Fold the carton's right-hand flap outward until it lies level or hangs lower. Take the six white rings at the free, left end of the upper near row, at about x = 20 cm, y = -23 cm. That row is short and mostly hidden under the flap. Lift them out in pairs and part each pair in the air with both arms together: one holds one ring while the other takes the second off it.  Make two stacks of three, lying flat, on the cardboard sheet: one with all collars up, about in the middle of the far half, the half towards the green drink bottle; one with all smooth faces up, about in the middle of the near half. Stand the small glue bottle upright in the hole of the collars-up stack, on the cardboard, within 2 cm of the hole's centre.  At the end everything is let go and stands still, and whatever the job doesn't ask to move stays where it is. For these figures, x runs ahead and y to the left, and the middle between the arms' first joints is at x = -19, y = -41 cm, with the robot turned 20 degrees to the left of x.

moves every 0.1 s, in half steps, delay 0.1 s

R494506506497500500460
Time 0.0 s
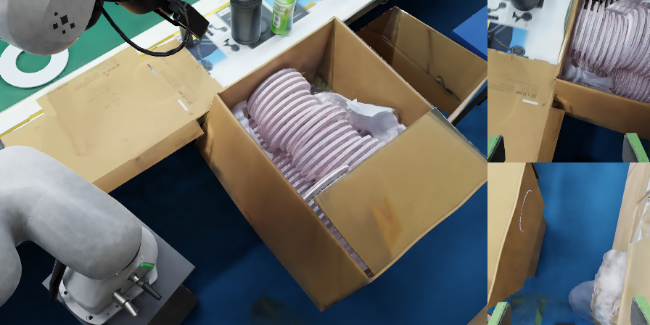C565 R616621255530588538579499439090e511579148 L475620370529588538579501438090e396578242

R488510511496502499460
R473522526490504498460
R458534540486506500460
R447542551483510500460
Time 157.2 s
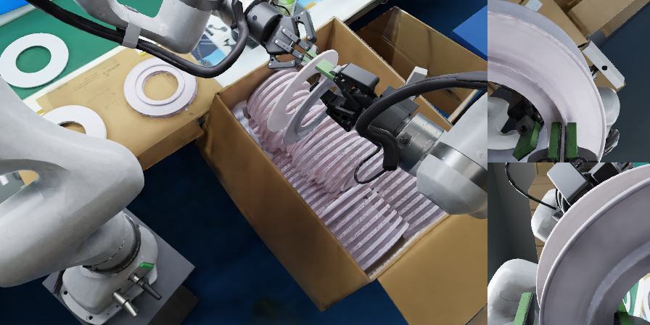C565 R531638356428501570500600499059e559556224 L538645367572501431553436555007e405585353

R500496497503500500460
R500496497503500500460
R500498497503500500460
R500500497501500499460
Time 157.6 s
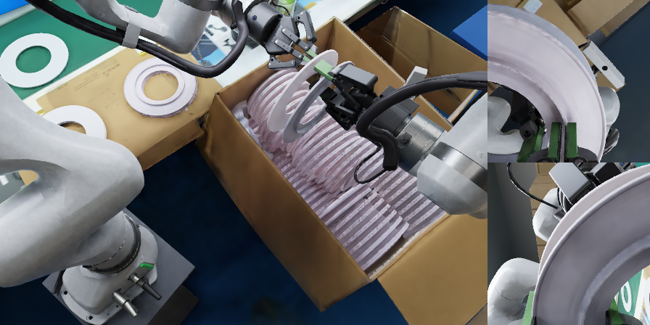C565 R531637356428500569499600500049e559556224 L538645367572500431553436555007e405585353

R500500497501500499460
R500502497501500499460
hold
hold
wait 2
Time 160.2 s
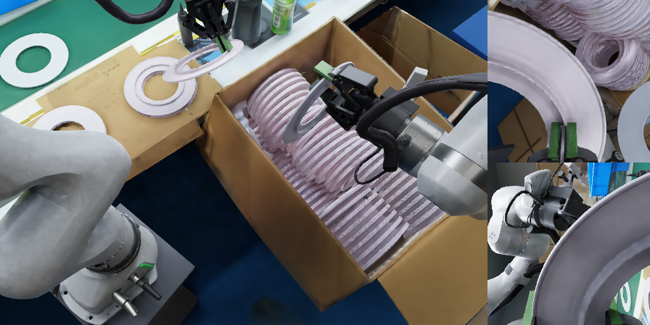C565 R531637356428500569500600500049e559556224 L489664391538581455589456495007e412560324

L415582515536510529492
L411582517535512530492
L408584517536512532492e579470452
L406584518535512533492
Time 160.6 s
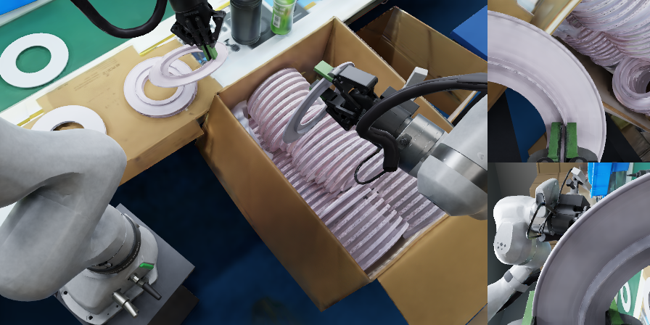C565 R531637356428500569500600500049e559556224 L480673395528591468593466485007e416557320

L405584520535512533492
L402584517532512533492
L402582517532512533492
L405574517529510530492
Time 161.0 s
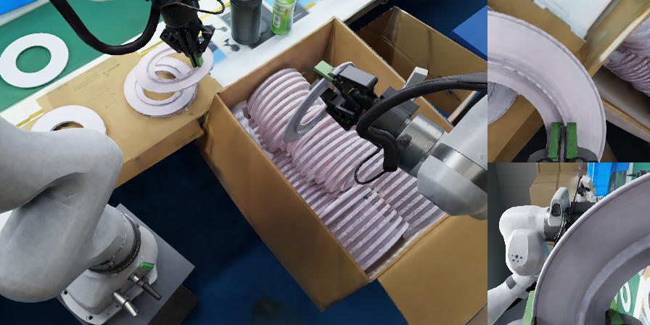C565 R531637356428500569500600500049e559556224 L472682398519596481595477479007e420555317

L416560514524510527492
L435554510519508523492
L449548508517506520492
L459542506514504517492
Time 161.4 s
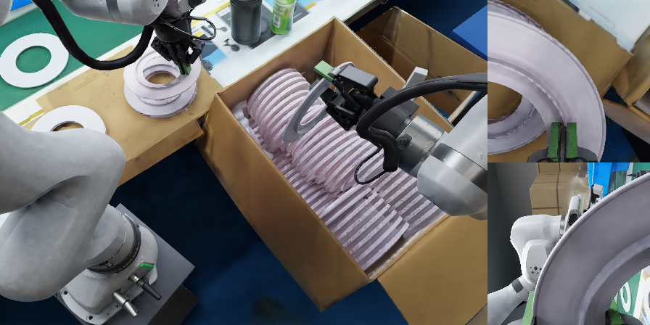C565 R531637356428500569500600500049e559556224 L463691400510599492596488473007e423555317

L466536505511502514492
L470530504508500511492
L474522505507500507492
L480520505506500506492
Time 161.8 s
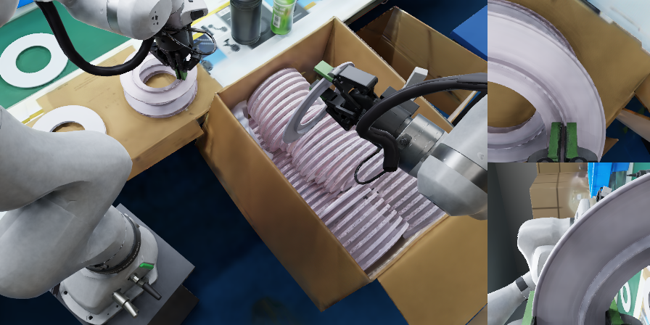C565 R531637356428500569500600500049e559556224 L461696400503600496596496471007e423556319

L480520505506500506492
L483522505506500506492
L483524505506500503492
L484518504
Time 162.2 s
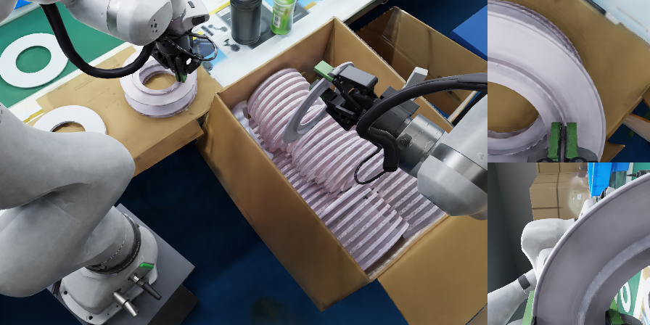C565 R531637356428500569500600500049e559556224 L460699400501600499595499470007e422557321

L483512505
L481506507
L480502508
L480500508504498504492
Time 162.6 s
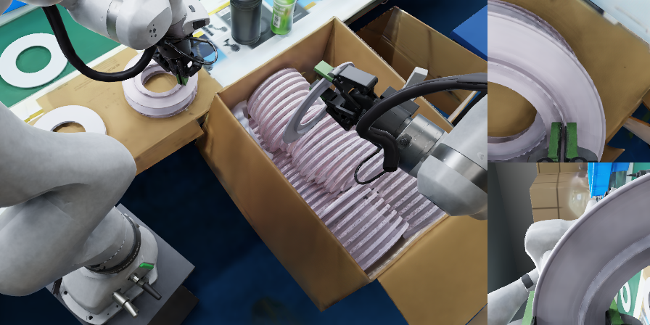C565 R531637356428500569500600500049e559556224 L461700400502600498595497470007e421557323

L479500510504498504492
L480500508504498504492
L484498504
L489496503
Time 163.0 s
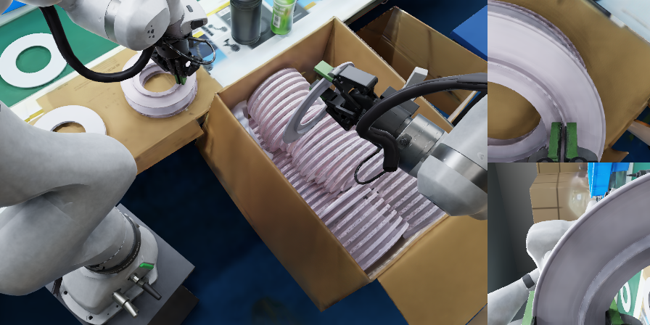C565 R531637356428500569500600500049e559556224 L459701401502600499596498471007e421557323

L493496501
L492496500
L492496500
L493496498
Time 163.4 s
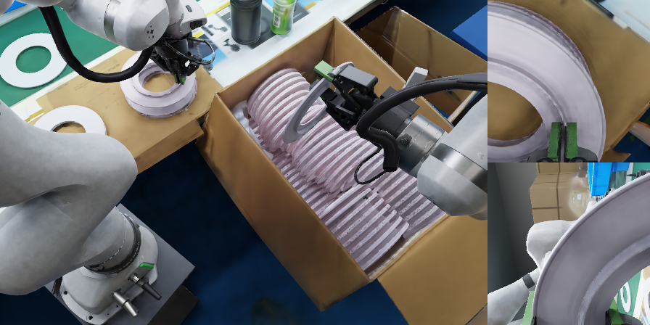C565 R531637356428500569500600500049e559556224 L459701401502600500596498471007e421557323

L494496500
hold
hold
L504500499
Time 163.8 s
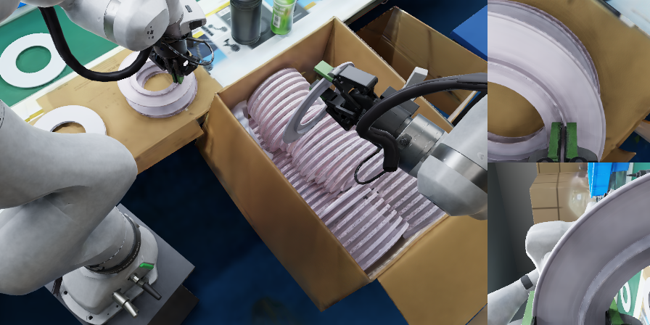C565 R531637356428500569500600500049e559556224 L458700401500600501596501470007e423557322

L504502499
L504502499
L506500500
L506500500
L506500500
L506500500
L507510502
L507520504
L507538507
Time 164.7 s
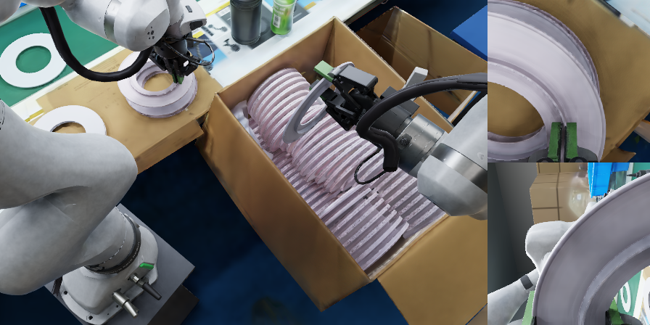C565 R531637356428500569500600500049e559556224 L458700401499600501596501471007e423557322

L508552509
L510554507496502496492
L513550507494502494492
L510538510496502493492
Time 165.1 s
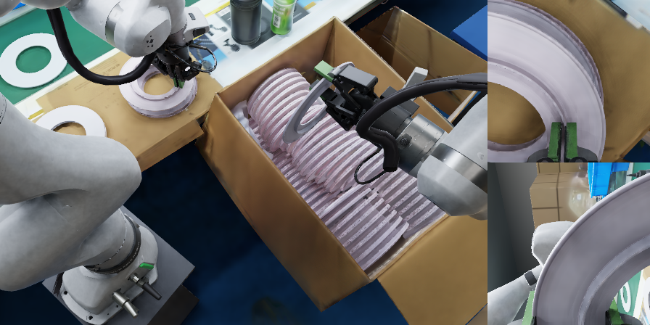C565 R531637356428500569500600500049e559556224 L458705400497600502596503471007e422558326

L505528514497500494492
L503520514
L503514514
L503510514
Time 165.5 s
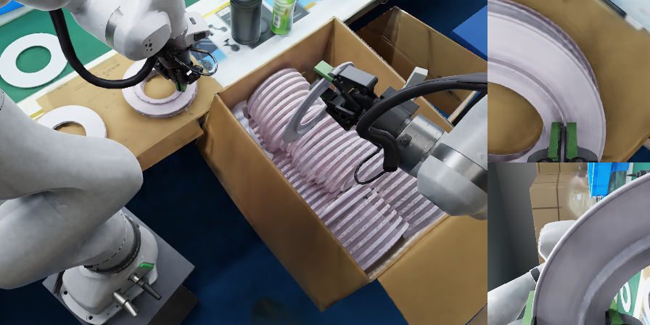C565 R531637356428500569500600500049e559556224 L459708400499600500596501471007e419561329

L503510514
L501510513
L501510513
L501510510499502499516
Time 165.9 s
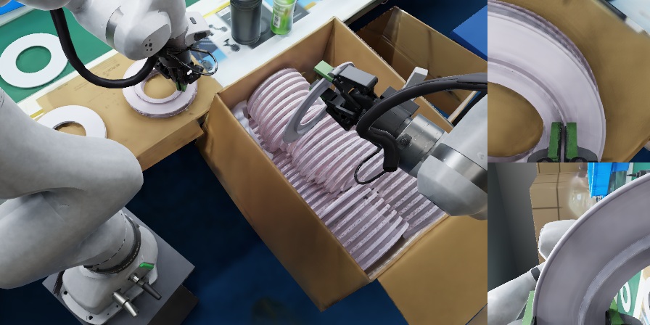C565 R531637356428500569500600500049e559556224 L459709401499600501596501471007e419561330

L503508506499502499516
L503506503499500499516
L500502500499500499505
hold
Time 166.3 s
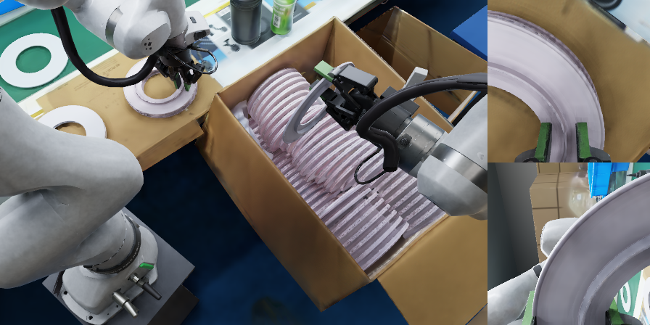C565 R531637356428500569500600500049e559556224 L459710402501600501596500471023e417562332

L497500494
L497500494
L497500494
L497500494
L497500494
L497500494
L497480494
L497462494
L509428492496502496540
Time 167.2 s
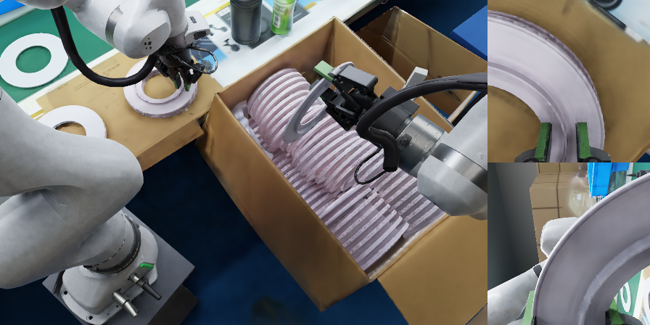C565 R531637356428500569500600500049e559556224 L460709402501600500596499471023e417561330

L514400489494504491540
L524394479492508483540
L529404469488512479531e507466424
L536424460483512474517e471486450
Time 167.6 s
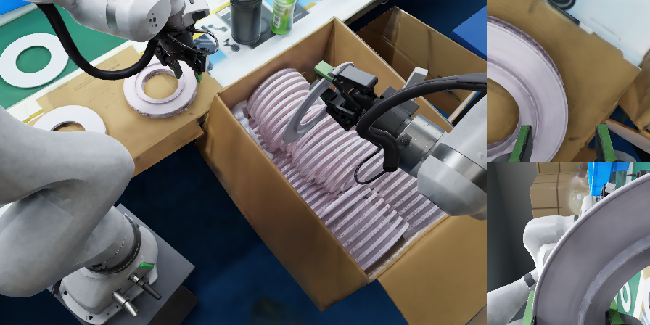C565 R531637356428500569500600500049e559556224 L466696401512599494594487470059e416559323

L549438453478512466505
L566438453474512456500
L583434453473512449500
L593428452471512444500
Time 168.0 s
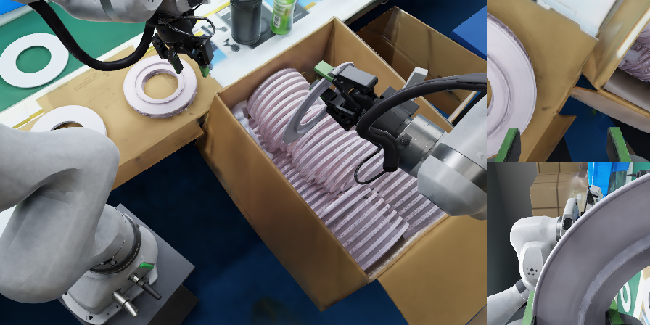C565 R531637356428500569500600500049e559556224 L470687395522596484590473466070e412558318

L596426449471512442500
L594424448471512442500
L593424446470514443500
L593436444470514443500
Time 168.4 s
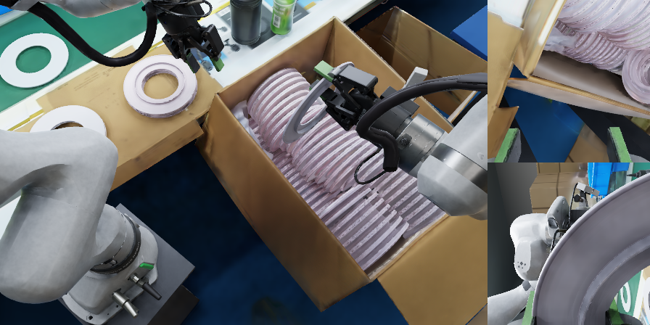C565 R531637356428500569500600500049e559556224 L482676389545583468577446467070e397565321

L597448442468514444500
L599472441470514446500
L602490438467514446500
L602500435467512446500
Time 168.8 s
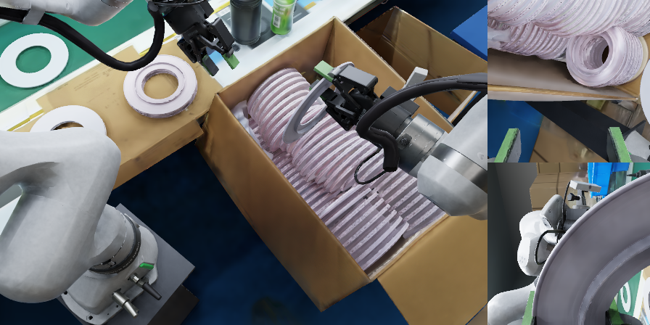C565 R531637356428500569500600500049e559556224 L492671383558568456562428470070e388573326

L600502437467512446500
L599502438467512446500
L597500442467512446500
L597498445467510446500
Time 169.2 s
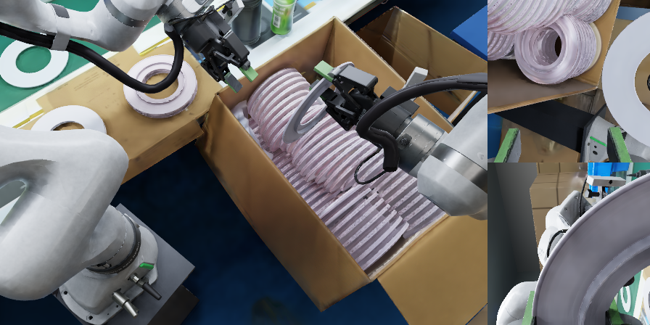C565 R531637356428500569500600500049e559556224 L504673374568547444542412477070e382587338

L590496449468510450500
L574492462474506459500
L561490469478506466500
L551488475481504471500
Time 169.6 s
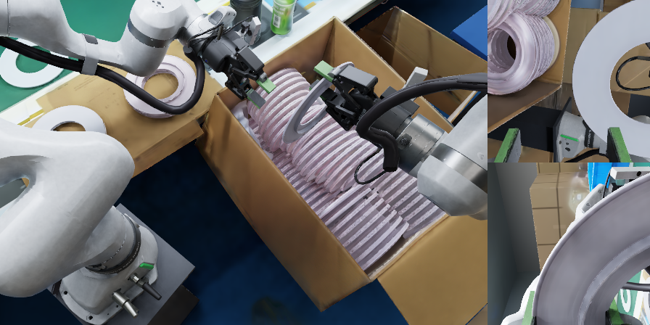C565 R531637356428500569500600500049e559556224 L515675367572525435521403487070e381603348

L544488477483504474500
L540490481485502479500e507562527
L536492482486502480500
L530492485489500483500
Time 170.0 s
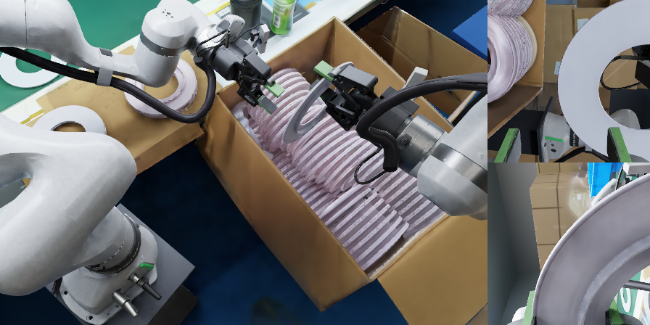C565 R531637356428500569500600500049e559556224 L521675364572512432510401494070e381614353

L527492485490500484500
L526492486490500487500
L526494483490502487500
L526494483490502487500
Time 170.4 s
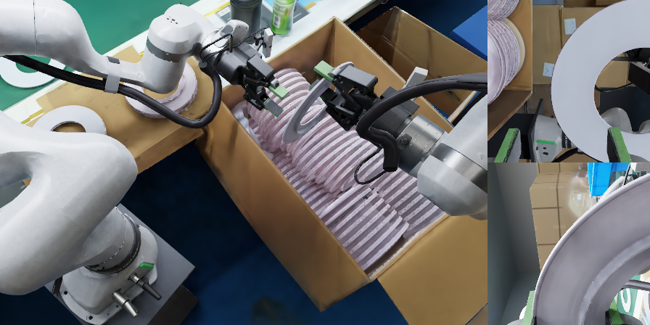C565 R531637356428500569500600500049e559556224 L523675363572506431505400497070e381619354

L523494486493502490500
L519492490494500491500
L516492493496500493500
L511492495496498496500
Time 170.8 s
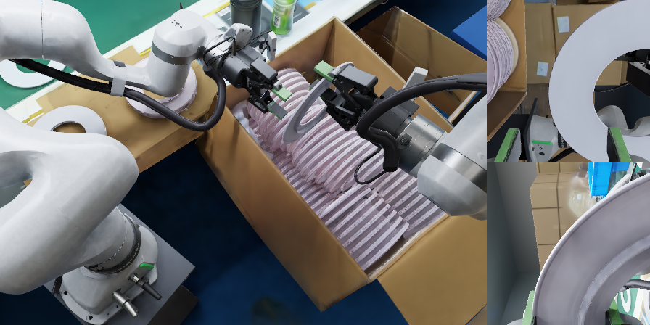C565 R531637356428500569500600500049e559556224 L524675362571502430502400498070e382622356

L510492493
L510492493
L509494492
L507498493
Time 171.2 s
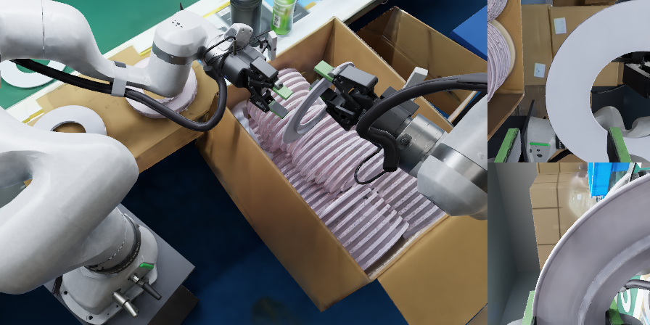C565 R531637356428500569500600500049e559556224 L525674362572500430500400500070e382622356

L504500493
L501500496
hold
hold
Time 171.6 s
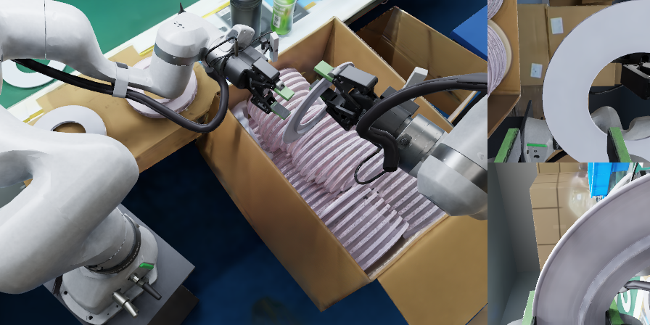C565 R531637356428500569500600500049e559556224 L526674361572499430500400501070e383622356

hold
hold
hold
hold
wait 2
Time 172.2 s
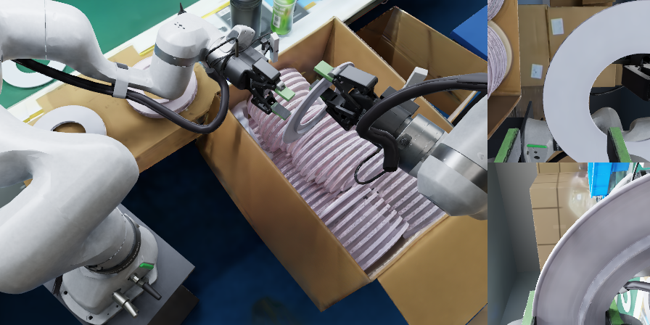C565 R531637356428500569500600500049e559556224 L526674361572500431500400500070e383622356

hold
hold
L506498494500502500500
L514498489500504500500
